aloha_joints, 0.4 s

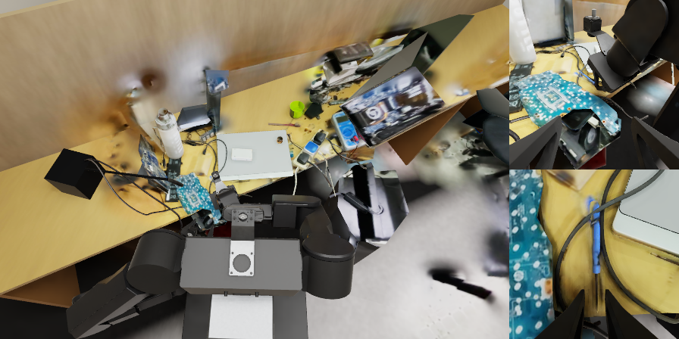R joints -39 3 89 -94 -36 -63 63, 358 105 24, 45 23 -86, 45 -89 0, 20. L joints -24 -43 -57 129 11 52 -1, 209 156 100, 94 -23 -26, -24 -97 0, 67. Camera -149 -18 1205, 47 -1 -88, 2 -100 2
[-0.412, -0.743, -0.999, 2.254, 0.189, 0.909, -0.026, 0.67, -0.688, 0.048, 1.554, -1.637, -0.634, -1.091, 1.102, 0.20]

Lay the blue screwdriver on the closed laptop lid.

[-0.412, -0.743, -0.999, 2.254, 0.189, 0.909, -0.026, 0.68, -0.669, 0.041, 1.536, -1.590, -0.654, -1.059, 1.060, 0.20]
